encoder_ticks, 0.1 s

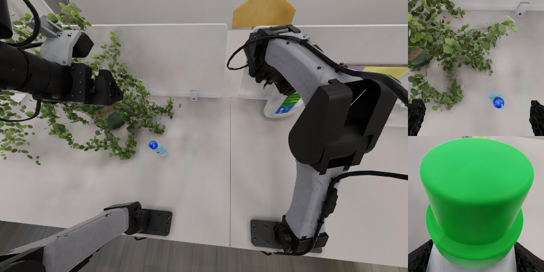R joints 14 128 117 -77 64 86, 461 -272 187, 22 -87 -44, -97 -26 2, 58. L joints 12 76 98 -83 7 11, 276 271 303, 48 -2 -88, -2 -100 1, 94. Camera 65 -3 549, 43 8 -90, 8 -100 -5
2203,3504,3378,1176,2778,3028,58,2186,2915,3163,1101,2126,2174,94

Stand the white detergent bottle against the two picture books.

2191,3373,3264,1339,2824,2894,18,2186,2915,3163,1101,2126,2174,94
